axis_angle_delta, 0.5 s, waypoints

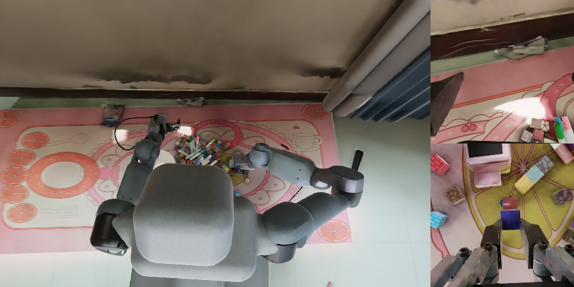R 308 -147 86, -3 26 -97, 99 10 0, 19. L 531 205 229, 79 -14 -60, -17 -99 0, 101. Camera -4 -48 1469, 31 2 -95, 6 -100 0

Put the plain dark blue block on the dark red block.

right position: 0.0 1.5 -1.6; rotation: 0.97 0.08 -0.22 0.3; gripper: 0.0
